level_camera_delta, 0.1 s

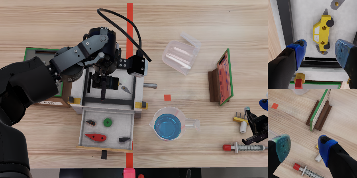R 274 679 167, -29 71 64, 91 0 41, 34. L -65 760 264, 0 100 0, -6 0 -100, 36. Camera 896, 0 96 29, 100 0 0

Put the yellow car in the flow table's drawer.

R500500500500500500501 L500507499499500500500
